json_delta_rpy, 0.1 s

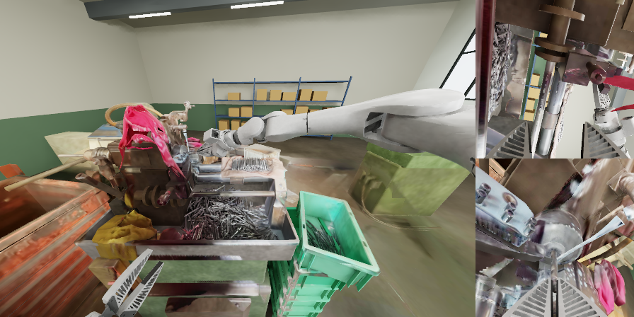R 663 218 92, 44 78 -44, 70 1 71, 4. L 269 276 -83, 96 -28 7, -1 22 97, 58. Base. Camera 57 24 359, 89 1 -45, 1 -100 0

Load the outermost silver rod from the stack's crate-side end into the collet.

{"right": {"position": {"x": 2.4, "y": -0.5, "z": -2.6}, "rotation": {"roll": 1.1, "pitch": 0.2, "yaw": 1.2}, "grip": 0.00}, "left": {"position": {"x": -0.2, "y": 0.3, "z": 0.3}, "grip": 0.50}}
